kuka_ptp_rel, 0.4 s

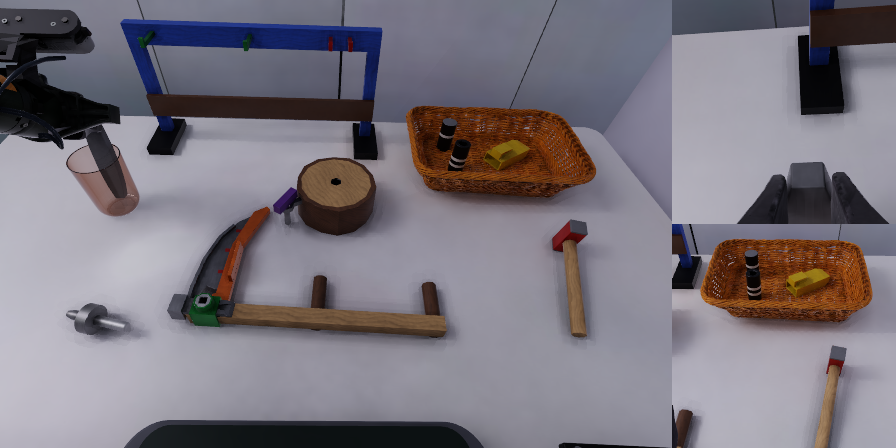R joints -6 -2 -28 6 63 -8, 109 -299 274, 87 -1 -50, 0 -100 2, 100. L joints 3 91 -40 4 -7 -3, 406 310 149, 75 0 -66, 1 -100 1, 19. Camera -19 -18 439, 65 -3 -76, 0 -100 3

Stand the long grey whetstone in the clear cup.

L: PTP_REL {A1 -0.02, A2 0.71, A3 0.82, A4 -2.88, A5 -2.02, A6 3.06}
L: GRIP(0.0)
